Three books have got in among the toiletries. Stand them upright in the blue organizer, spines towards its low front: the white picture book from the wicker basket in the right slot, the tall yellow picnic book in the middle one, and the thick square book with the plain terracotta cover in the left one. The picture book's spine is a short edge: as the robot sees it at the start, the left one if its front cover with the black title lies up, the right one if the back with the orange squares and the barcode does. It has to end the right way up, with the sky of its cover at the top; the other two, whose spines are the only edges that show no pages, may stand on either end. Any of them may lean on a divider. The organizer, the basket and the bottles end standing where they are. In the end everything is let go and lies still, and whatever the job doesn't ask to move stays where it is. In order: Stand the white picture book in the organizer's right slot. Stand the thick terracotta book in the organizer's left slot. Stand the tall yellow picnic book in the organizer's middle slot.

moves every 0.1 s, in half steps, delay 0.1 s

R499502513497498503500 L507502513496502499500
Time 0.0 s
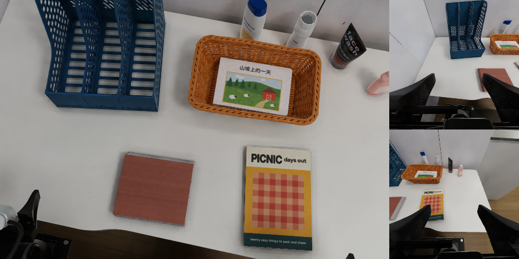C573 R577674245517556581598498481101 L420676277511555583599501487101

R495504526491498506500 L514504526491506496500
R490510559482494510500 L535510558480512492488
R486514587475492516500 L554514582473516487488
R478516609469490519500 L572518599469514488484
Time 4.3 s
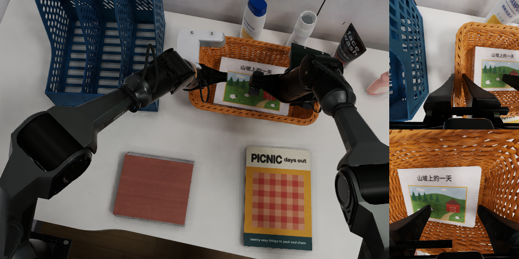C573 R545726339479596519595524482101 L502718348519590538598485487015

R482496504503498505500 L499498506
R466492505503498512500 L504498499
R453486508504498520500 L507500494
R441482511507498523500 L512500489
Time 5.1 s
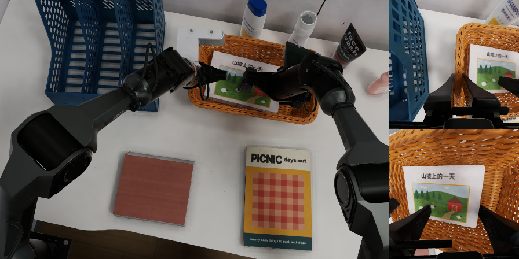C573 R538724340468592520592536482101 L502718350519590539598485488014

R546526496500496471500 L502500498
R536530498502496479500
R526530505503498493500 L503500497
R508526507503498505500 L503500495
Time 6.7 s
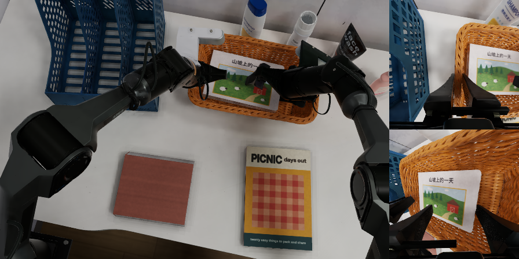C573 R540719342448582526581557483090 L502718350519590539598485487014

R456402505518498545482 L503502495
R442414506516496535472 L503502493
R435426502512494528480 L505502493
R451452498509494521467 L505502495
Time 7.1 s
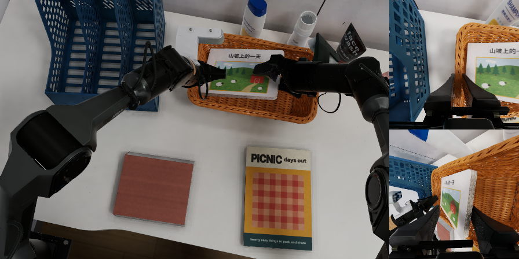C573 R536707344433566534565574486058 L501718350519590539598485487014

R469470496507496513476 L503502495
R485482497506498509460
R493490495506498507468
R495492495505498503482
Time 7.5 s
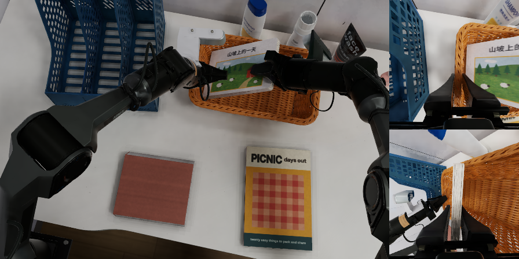C573 R532704345428560535560579488016 L502717350519590539598485486014

R495492495505498503486
R495490495502498502486
R495490495502498502486
R493490495
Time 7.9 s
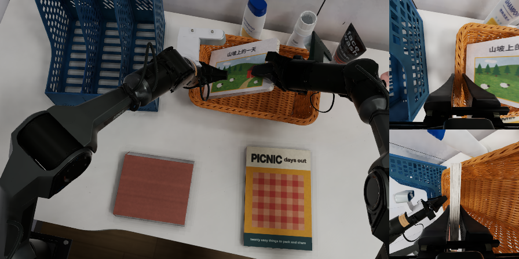C573 R532704345427559536559580488014 L502717349519590539598485486014

R493490495
R495490495
R495490495
R495492497
R493492497
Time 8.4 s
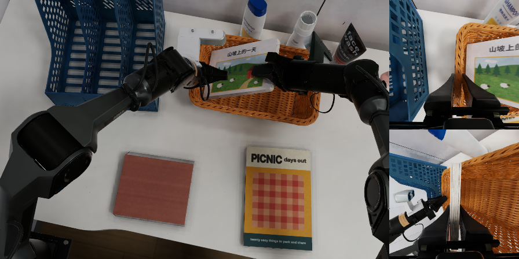C573 R532704344428559536559580489014 L502717349520590539598485486014

R493494497
R495494497
R495494497
R496496499
hold
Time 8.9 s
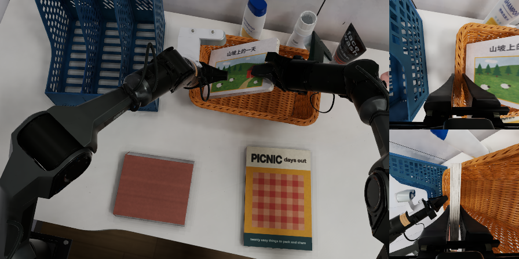C573 R532704344427559536559580489014 L502717349520590539598485486014

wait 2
R507500496 L495502503
R516500497 L493502506
R520498496 L493500506500498500519
R522496497 L493500506500498500519
R523486501 L490470502502496498512
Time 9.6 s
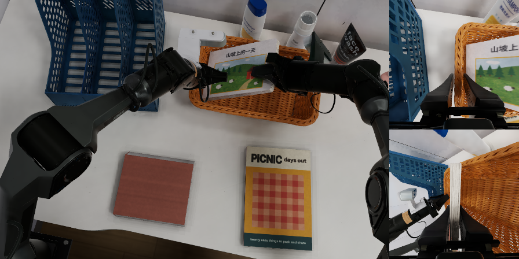C573 R531703343426558534558581489014 L502718349519590538598486484026

R526474505 L488436501501492496500
R528442506503504495490 L474408491501492494500
R531414510505504495490 L462390484502490491500
R533410511505506495490 L454402485502490491500
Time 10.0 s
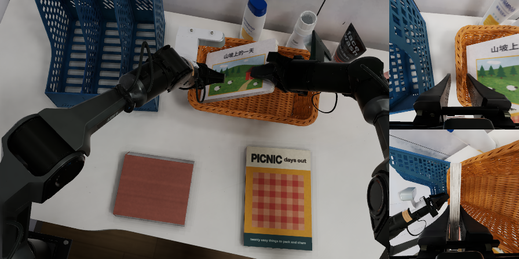C573 R531698341424557531557582489014 L499711346518591538598489481032

R534420513505508495490 L447424489500488492500
R532454514505508495490 L461454498500488492500
R532482516503508493490 L473474508498488492500
R530496518505508493490 L486482511500488492500
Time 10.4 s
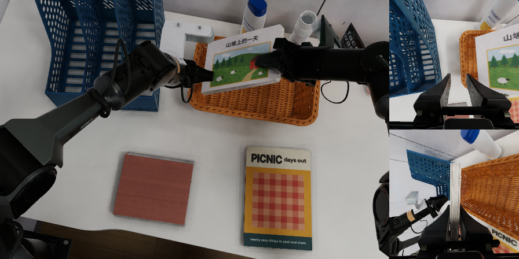C573 R531686341424557531557582490014 L493702343518591538597488480032

R530500518505508495490 L492484512500488492500
R531500520505508495490 L492484512500486492500
R529500520505508495490 L495482513500486492500
R525500519505508495490 L497484513500488492500
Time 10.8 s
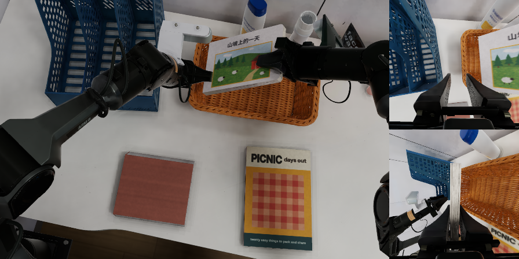C573 R532685341424557531557581490014 L493702343518591538598488481032

R517504513503506497490 L498486511501492494500
R508504509 L501490506501496496500
R503502505 L503494503
hold
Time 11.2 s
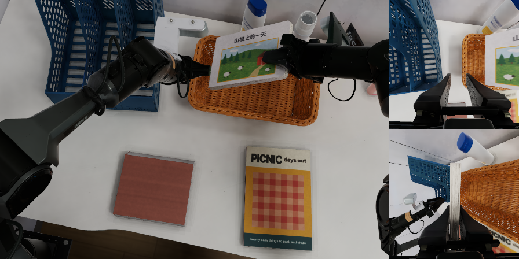C573 R535685343426558534558581490014 L492700344519590539598486485032

hold
hold
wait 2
R496486501507500492490 L500502492506508501500
R492470502512500487490 L503502485513516501500
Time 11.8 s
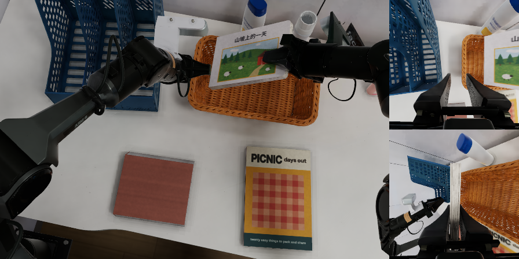C573 R535685343426558535558580490014 L492700344519590539598485486032

R487438499528502469490 L502504471529536504507
R479408496542502456490 L505506458544554505507
R479404488549504444490 L507506447554570505510
R484416481552506438490 L508504443558578504506
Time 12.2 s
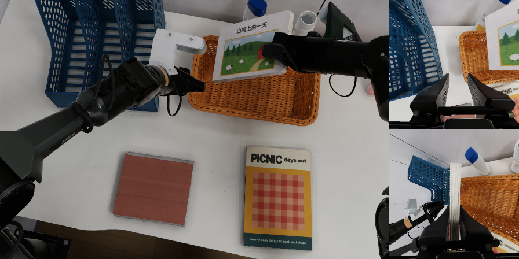C573 R534677343437564544572570502014 L491701339526584547594489468040

R498458470551504434490 L508500441558582502508
R509488465550504430490 L511498434555586500506
R517518457553496431490 L510496430551588499509
R519530453555490431490 L505496429549586500506
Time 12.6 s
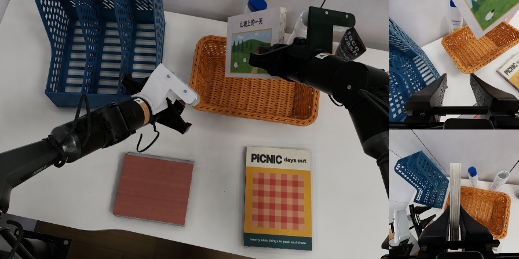C573 R533671338461569561591537518014 L491701329549569554571505430050

R515524448560478436490 L501496426547586498508
R509510445565470441490 L497496421547588498506
R498478443572464452490 L494494415544588497500
R487454441578460461490 L493494409544590497500
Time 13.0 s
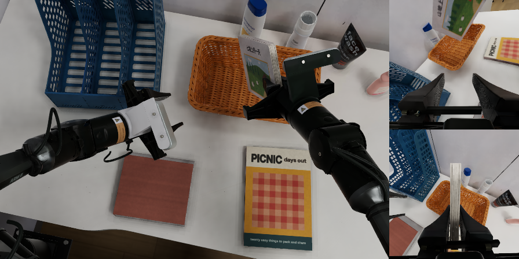C573 R536678328475561575594498534014 L489701319572556542533526409059

R474438438581452466490 L489494408542590495500
R461434433578446473490 L486496405540590496500
R446460421568438473490 L487502419530574496500
R438488413558432473490 L489508431520558498500
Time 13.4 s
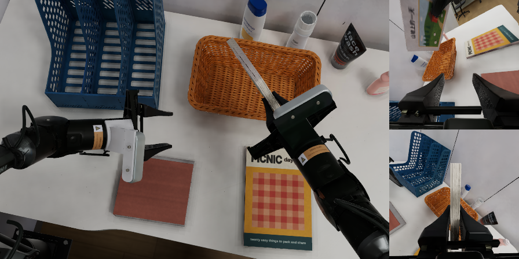C573 R534673318464537586579463549014 L487698307587546516491548413059

R440540409537430472490 L493510457510534498500
R439580407518428470490 L497508476504518499500
R448612409498432474490 L499506488500508500500
R458630411483438477490 L500506492
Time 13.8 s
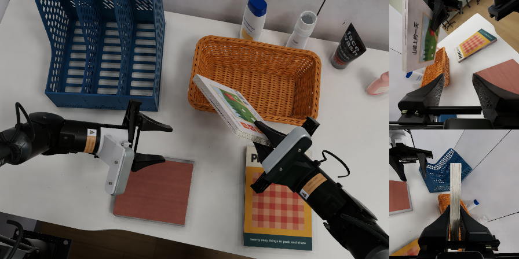C573 R526680306441531574550442564014 L486699301589545503476555420059

R472608424481452486490 L500506492
R478580437482464492490 L500506492
R483538461490478500490 L501504494
R486514474495488503490 L501504496
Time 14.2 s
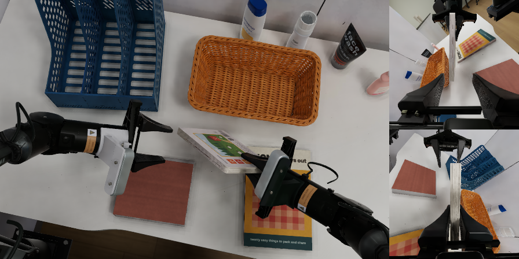C573 R522697296430545555527445579014 L486699301589545502475554420059

R488502482497492507490 L499502496
R488500484497494507490
R490500484497494507490
R490500484497494505490
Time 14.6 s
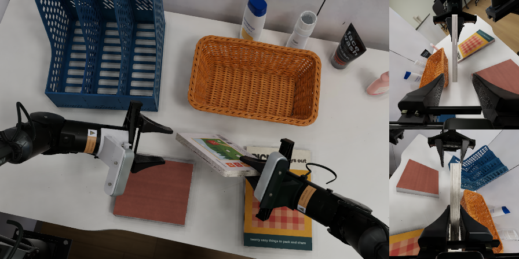C573 R522698296429545554525445580014 L486699300589545501474554420059

R491500488499496504490
R494500493
R497500497
hold
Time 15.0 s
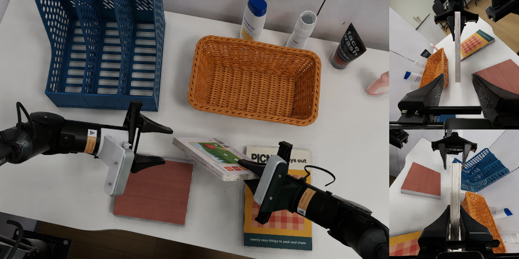C573 R521698294427544552524446581014 L486699301589545501474554420059

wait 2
L513506501
L525512501
L550522504500500500496
L568528510
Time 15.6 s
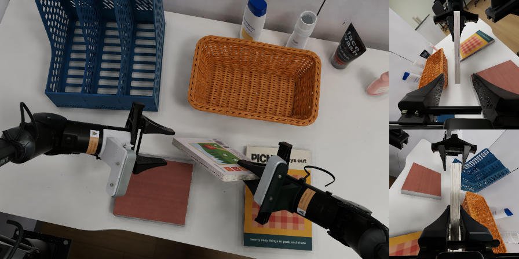C573 R521698294427544552524446581014 L488700300590545500474553420059

L577532514504496499488
L577534516504496499490
L562526513504496499475
L548520512502496502479
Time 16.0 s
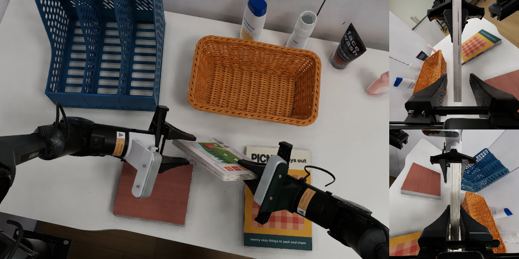C573 R521698294427544552525446581014 L499706300590544500474553420042

L527510511502498502463
L514504509502498502473
L508502507502498502487
L505502505502498502486
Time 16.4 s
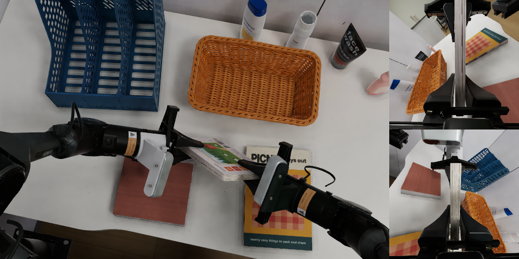C573 R521698294427544552525446581014 L503707301590544501474554420015

L505502505502498502486
L505502505
L505502505
R500500500498500500506 L505500503
R500502498 L503500503
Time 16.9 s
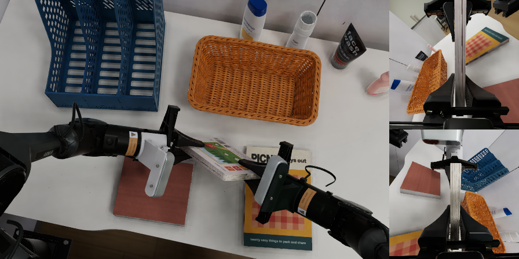C573 R521698294427544552525446580014 L503708301590544501474554420015

R498500498498500500523
R498500498498500500523
R500502498498498498515 L502494502
R504506501 L506482499500502492490
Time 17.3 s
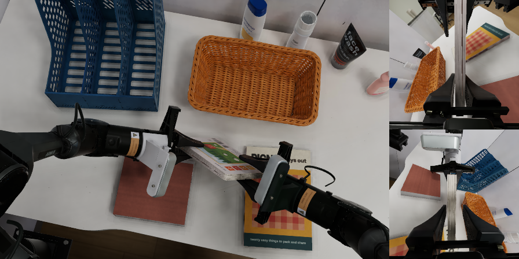C573 R521697294426543552526447581035 L502710302588548502473553420015

R504506499 L506480499500502492490
R504508499 L505482497500502492490
R504508499 L504486499
R531490481502502498512 L500490502
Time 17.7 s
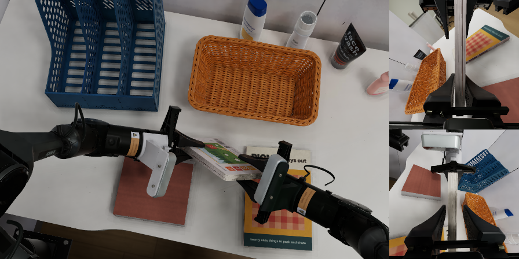C573 R520697294426544551525447581036 L503709301589546501474554420015

R557474461502500498512 L500494502
R544478450500500498517 L495490505496490501490
R515490444498496500511 L489486506491482504490
R465512452500496500515 L474478514477458509490
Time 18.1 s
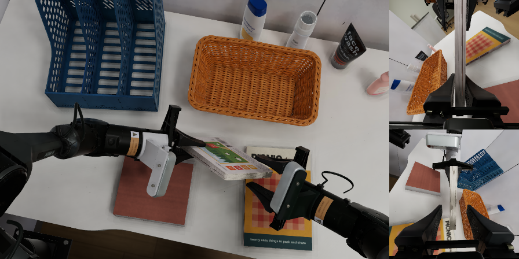C573 R527694290428544553524444580055 L504707302590544503476554419015

R432526461504496499510 L460478513465440516490
R415534465503494497513 L448474517454424516490
R412542460503494495509 L444464533449408509490
R410550450500488490513 L442454545447396501490
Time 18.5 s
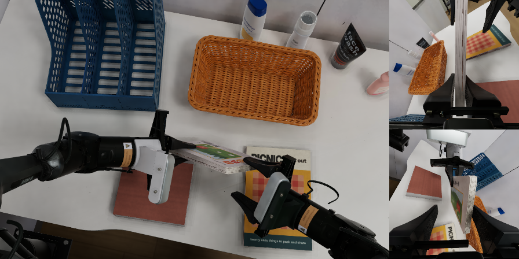C573 R520694288429541557528442577073 L497705299582555517489544411015

R405554437501482485508 L442444553447388491490
R400558423500478482511 L442432562447380483490
R396562416502476479507 L440422564447374474483
R396570408501476475511 L444412561448368468480
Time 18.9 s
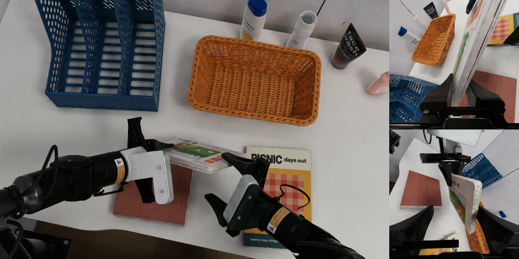C573 R508696289433539563533440573091 L486704299562569538519533408022

R394576396500474469507 L444402561448358460478
R386580379501468465500 L442392564452348455477
R500500500500500500500 L500500500500500500500
R500500500500500500500 L500500500500500500504
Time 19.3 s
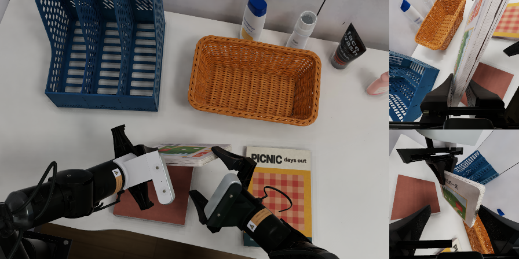C573 R503696291438537570541440568101 L479705297547576545534531411021

R509508494 L511494504501506494500
R501514487495496497500 L503496505
R502512489 L493502508
R502510491 L489506506501496506500
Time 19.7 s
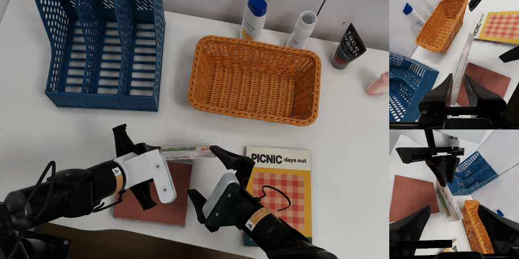C573 R503695291438537569540439569101 L482703297551574544534529411024

R503508493 L485514505502498510500
R503508493 L482516504500498510500
R503506493 L482516504502498510500
R501504496 L486514501500498508500
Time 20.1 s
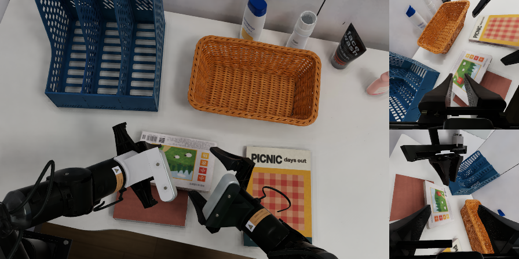C573 R503696291438538569540440569101 L482702297551573545535530411024

L488512501499498506500
L491512498
L495510497
L498506498
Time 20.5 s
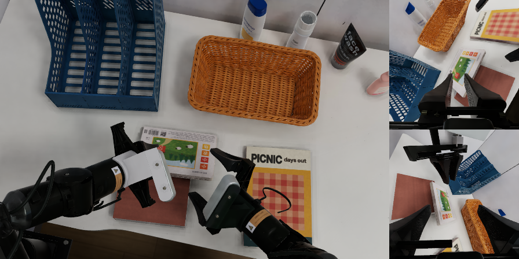C573 R503697290438538568540440570101 L480703298549574545535531411024

hold
hold
hold
R507514503502498491495 L497490488505504503487
R513530503504496483495 L495482477509510506487
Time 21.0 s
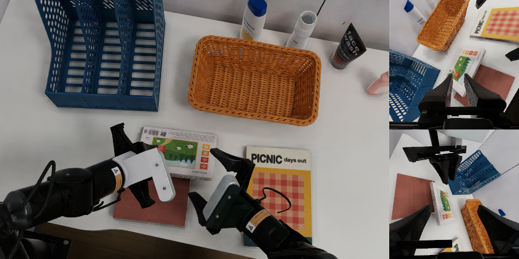C573 R503697290438538568539440570100 L480704297549575545535531411021

R532568505508490461485 L490466461516518509510
R549602508510486443487 L488454452521524510517
R549600508511484445493 L486446444525528511529
R540582506510486453500 L483442438525530511521
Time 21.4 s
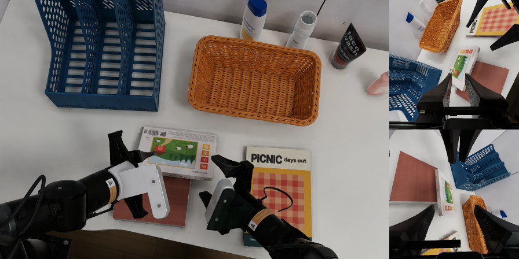C573 R507707291442548566522431569085 L478699292549574547524540412032

R524546505507490474500 L478438433527534513523
R511520506505496487500 L475434430527538513513
R508506507 L474442438525536511507
R505504505 L479448449520530508500
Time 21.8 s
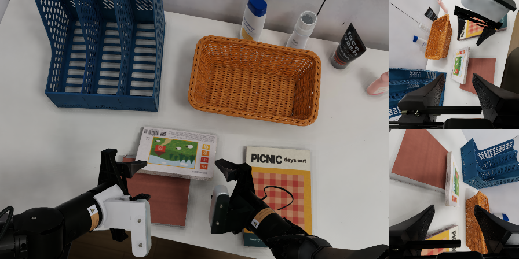C573 R511714291446555564507427568085 L475690281553570547503554416059

R505504505 L490464471511518504500
R505504505 L497476486506508499500
R505502503 L503484495
R503502503 L503486497
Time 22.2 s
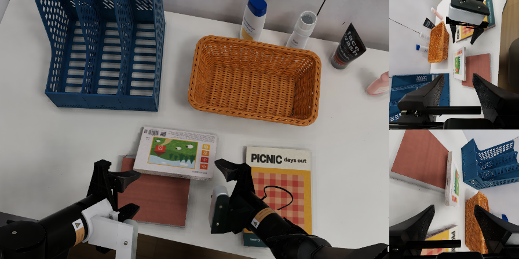C573 R511714291446555564506427568085 L472686277555570546492560420060

L503486497
L503486497
L504488499
L502492500
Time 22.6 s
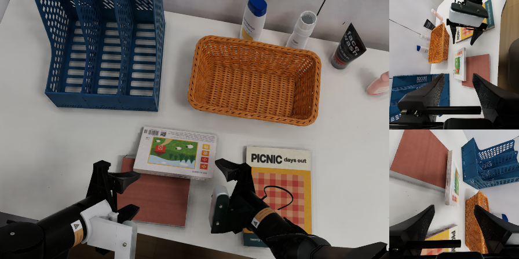C573 R511714291447555564506426567085 L472685276556569546492560420060

L502496500
hold
hold
hold
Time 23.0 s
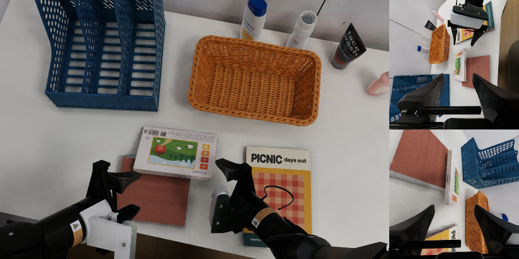C573 R511714291447555565506426567085 L472684276557568546493560420060

R496500509
R490504519501500504500
R479510535
R468512550503500505500
R459516550503498505500
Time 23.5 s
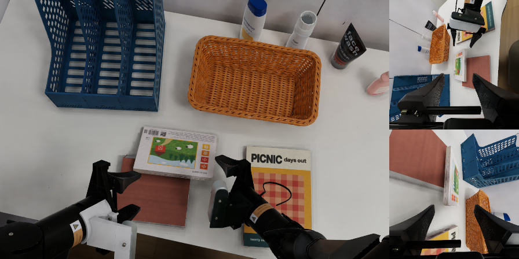C573 R510716294448555565508427568085 L472684276557568546493560420060

R459520546503498505500
R463520539
R466516532
R476496523502498502484
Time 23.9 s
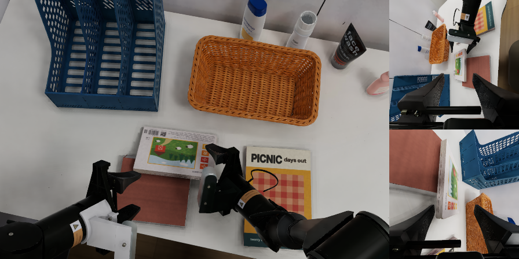C573 R505721301447554566509426567085 L472684276557568546493560420060

R485478515502498502484
R489476506502498502472
R490478502504498501479
R491476504507498503464
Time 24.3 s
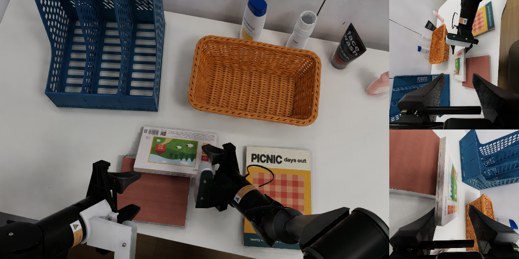C573 R504721303448554566508426567056 L472684276557568546493560420060

R491476504507498503474
R491476504509498502461
R493478504509498502473
R492480502507498503484
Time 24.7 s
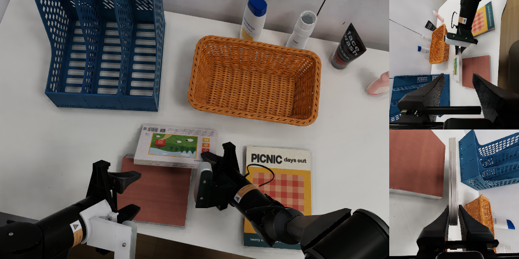C573 R504719304447552567508424565015 L472684276557568546493560420060

R493490497500500502486
R493490495498500502486
R493490495498500502486
R495476497
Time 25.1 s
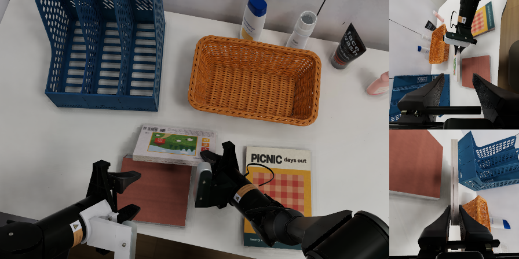C573 R504718304447551568508424564014 L472684276557568546493560420060

R496464499
R497432497
R496404493501498504490
R505390466491498506490
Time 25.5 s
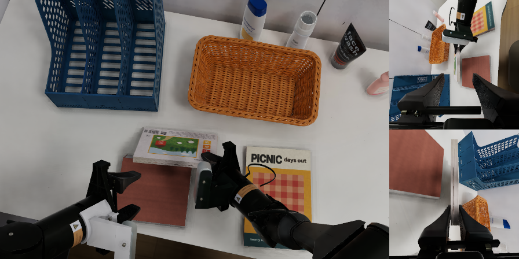C573 R504714302448555566506426567014 L472684276557568546493560420060

R513394438480500504490
R518404414476500501490
R522414403473500500490
R520430420480500500490
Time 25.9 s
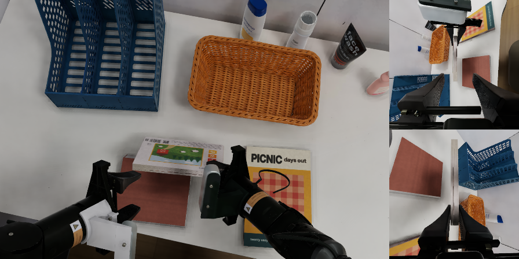C573 R507699292449562559507434575014 L472684276557568546493560420060

R516442441486502501490
R506460472
R498470492
R491472506505498505490
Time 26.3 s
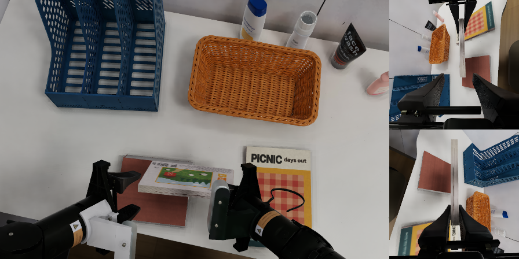C573 R511694281451570552507443582014 L472684276557568546493560420060

R488472511508498507490
R488470513509498506490
R486470513509498506490
R488472513508500507490
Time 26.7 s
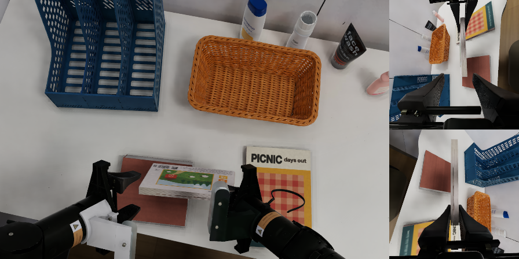C573 R511694281451570552506443582014 L472684276557568546493560420060

R490478510508500507490
R493488506505500505490
R497494503
hold
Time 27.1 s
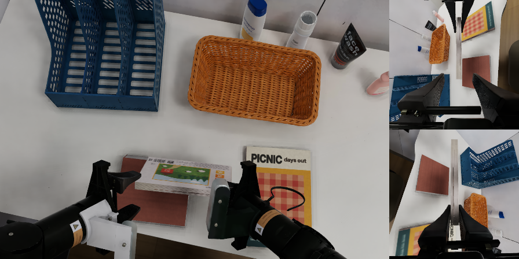C573 R510691282449567554508441580014 L472684276557568546493560420060

hold
hold
hold
L516508507499500504500
